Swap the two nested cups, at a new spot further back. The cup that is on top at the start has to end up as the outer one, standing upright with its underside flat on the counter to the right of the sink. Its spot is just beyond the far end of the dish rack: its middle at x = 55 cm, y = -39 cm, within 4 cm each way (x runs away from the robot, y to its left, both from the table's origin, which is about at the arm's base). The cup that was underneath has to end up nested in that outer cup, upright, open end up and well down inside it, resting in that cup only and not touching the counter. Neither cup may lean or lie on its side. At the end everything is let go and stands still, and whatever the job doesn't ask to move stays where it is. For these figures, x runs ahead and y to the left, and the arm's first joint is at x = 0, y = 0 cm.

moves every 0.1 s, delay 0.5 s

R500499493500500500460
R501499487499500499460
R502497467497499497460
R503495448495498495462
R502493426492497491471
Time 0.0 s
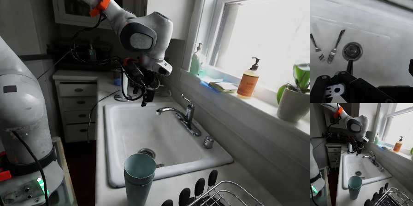C525 R490573406481596519450474582088e407465335

R500490412490496489480
R497491405488496487489
R496492403487496486500
R495496405487495486500
R495500407488495486500
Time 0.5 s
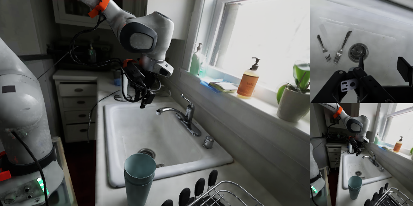C525 R493574396484598514448480583048e403466333

R495504416490496488500
R497506424492496490500
R499508440496497492500
R500508451498497494500
R501507465499498496500
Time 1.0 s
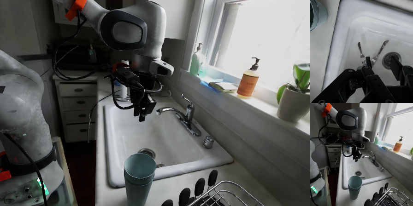C525 R494572362498600496443502582037e387471327

R501505475500498497500
R502502484
R502500490
R502499493
R502499494
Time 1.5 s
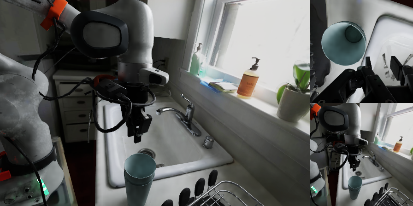C525 R493575340505599490442511581037e376476327

R502499494
R502499494
R501499494
R501499496
hold
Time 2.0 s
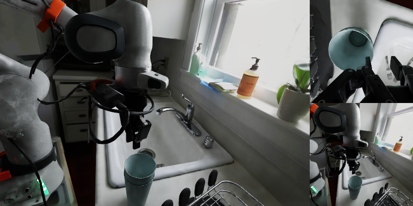C525 R493576337505599490442511581037e375476327

hold
hold
hold
hold
hold
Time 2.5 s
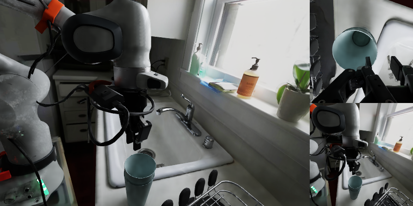C525 R494576336508599490441513580037e374477327

R500505498
R501510496
R501514495
R501517494
R501518495
R501518496
R501518497
R502517498
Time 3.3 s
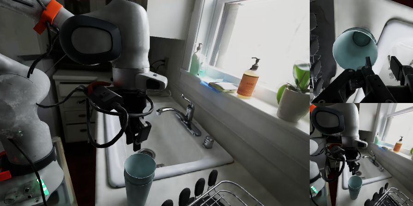C525 R493577335508599490441513580037e374477327

R502516498
R502514498
R501510498
R501507498
R501504498
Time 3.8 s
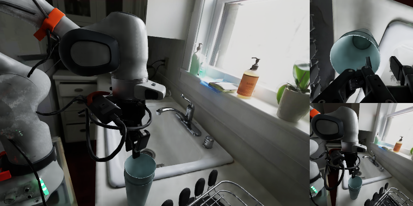C525 R493583334509599490441513580037e376476328

R501502498
R501502498
R501502498
R501502498
R501501499
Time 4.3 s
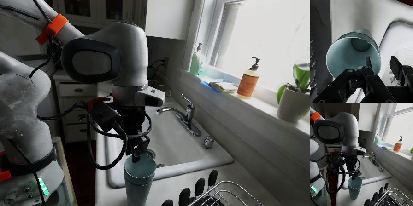C525 R493586334508599490441513579037e379474329

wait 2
R502499500
R502498500
R502498500
R501498500
hold
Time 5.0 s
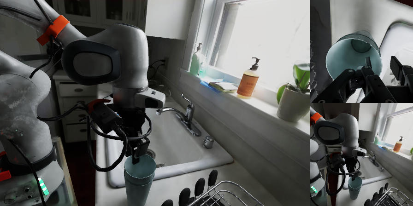C525 R493587334507599490441512580037e379474329

hold
hold
hold
R499500500499500501463
R499500500499500501463
R499500500499500501465
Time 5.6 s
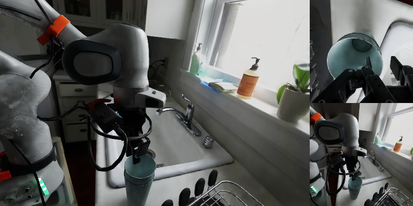C525 R494587334508599490441513580037e380474329

R499499501499500501475
R499499501500500500484
R499499501500500500493
R499499501500500500495
R499498501500500500495
R499493501500500500495
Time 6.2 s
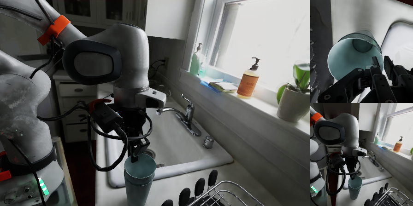C525 R494587334508599490442513580007e380473329

R500487501
R500468501
R500452502e475516486
R500434504e470520484
R500423507503500499495
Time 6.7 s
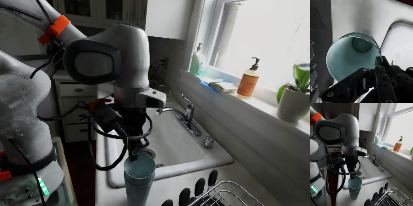C525 R494587334507599489441513580005e379474329

R510426512504500499495
R520434515504499499495
R542453519504499500495
R561469522503498502495
R577486525503499503495
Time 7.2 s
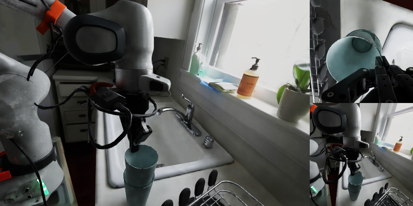C525 R495571332506599486442515580004e376476327

R589498526502499504495
R598505525502500504495
R602508523502500503495
R603507522502500503495
R603506521502499502495
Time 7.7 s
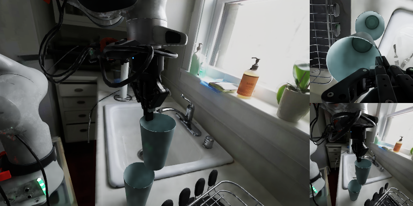C525 R507550336511599487442516580004e383474327

R603505520
R603505519
R596517516
R589528514
R571547509
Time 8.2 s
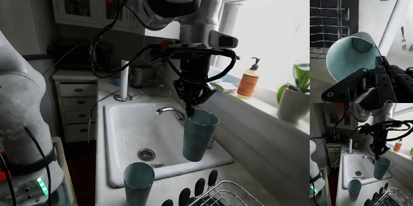C525 R538551345507599487443515581004e415466337

R557561505
R540566500
R527564495
R517553493503499498495
R511542492503499498495
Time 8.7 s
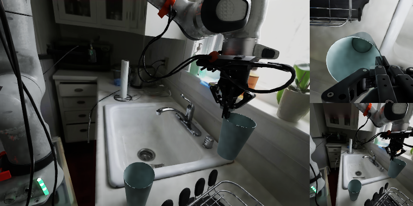C525 R567558353506599487442514580004e443471349

R507529493504499497495
R505519493504499497495
R503510494504499497495
R503504494504499498495
R503501494504500498495
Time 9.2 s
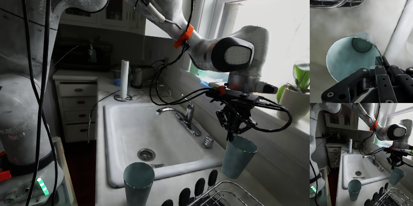C525 R576581355505599486442514580004e458478355

R503501494504500498495
R503501494504499498495
R503501494504499498495
R502501494503499498495
R500501496
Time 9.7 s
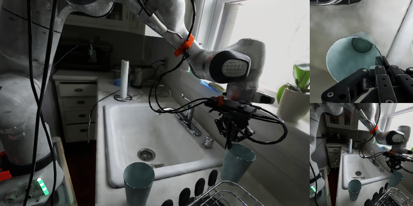C525 R576586354505599486442514580004e460480356

hold
R498499502
R498498503
R498497502
R498497501
R498498500
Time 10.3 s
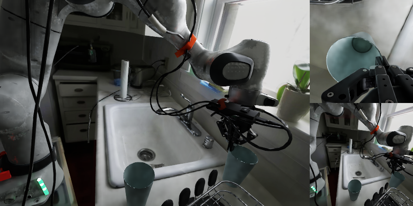C525 R578586352507599489442513580004e460480355

R498499500
hold
hold
hold
hold
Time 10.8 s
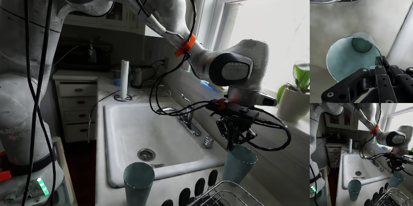C525 R577586353507599489441513580004e460480355

hold
R501503500
R501506500
R501507500
R502509500
R502511499
R503510499
R504512499
R505513500
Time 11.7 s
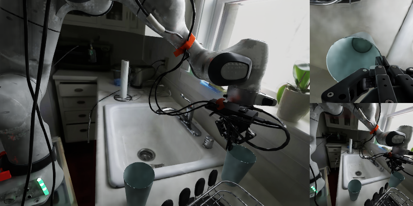C525 R576586353507599490441512580004e459479355

R505512500
R505513500
R505513499
R506512499
R506513499
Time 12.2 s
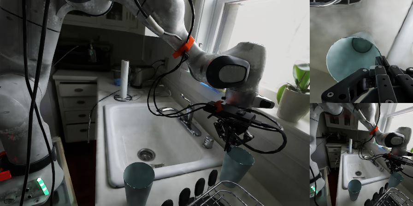C525 R576589353507599490441512580004e460479355

R506514500
R506513500
R505513500
R505513500
R505512499
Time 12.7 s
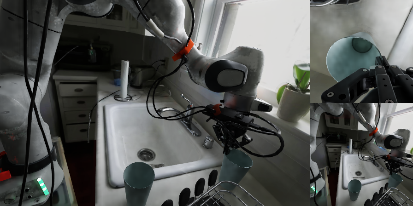C525 R576591353507599489441513580004e461480356

R506510499
R506509499
R506509499
R505509499
R505509499
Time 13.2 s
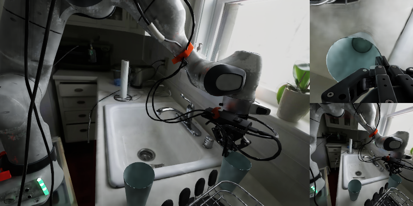C525 R576594353507599489441513580004e461481356

R500500500
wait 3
R500500500500500500533
R500500500500500500533
R500500500500500500532
R500499500500500500522
R500492500500500500514
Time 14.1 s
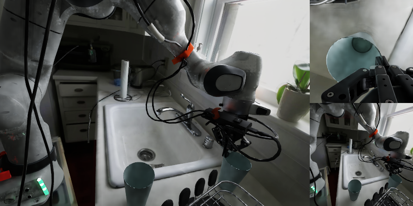C525 R576594353507599489441513580004e462481356

R500486500500500500505
R495470500
R490455500
R468451495
R448454489
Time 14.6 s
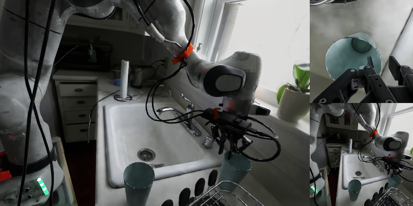C525 R576594353507599489441513580037e461480356

R424468481
R405481476
R394489474
R391493474
R392494475
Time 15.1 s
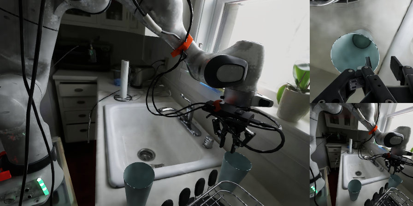C525 R573584353509599491441512580037e454476353

R393495476
R395495476
R397495475501500497500
R405498477501500497500
R411501478500500497500
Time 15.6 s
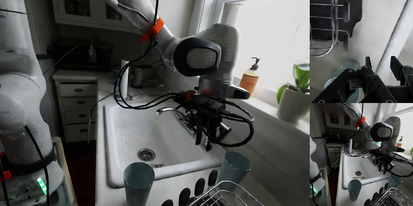C525 R542580344505599489441512580037e429467343

R426508482
R439514486
R459517490
R474518493
R487517495
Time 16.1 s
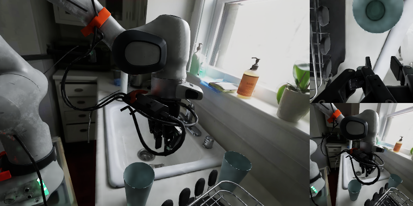C525 R509581336506599490441511580037e399467332

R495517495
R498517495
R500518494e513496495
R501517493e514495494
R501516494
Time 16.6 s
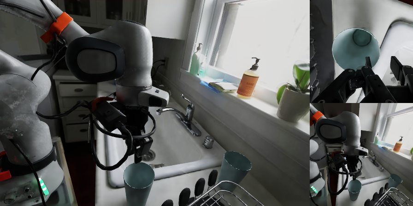C525 R494587334507599490441512580037e381473329

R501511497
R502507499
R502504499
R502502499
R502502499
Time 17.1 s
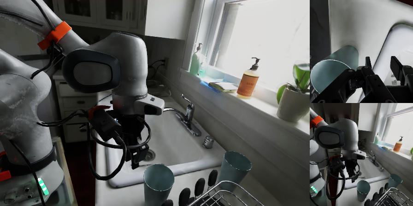C525 R493592333508599490441513580037e383472329

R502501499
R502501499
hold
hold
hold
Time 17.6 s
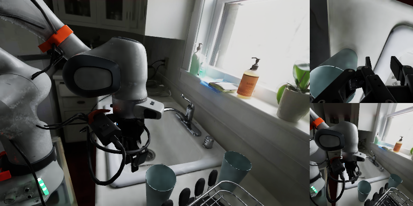C525 R493594333507599490441513580037e385471329

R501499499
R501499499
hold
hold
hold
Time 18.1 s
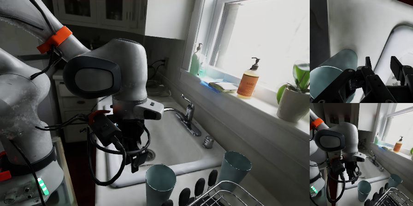C525 R493594333507599489441513580037e385471328

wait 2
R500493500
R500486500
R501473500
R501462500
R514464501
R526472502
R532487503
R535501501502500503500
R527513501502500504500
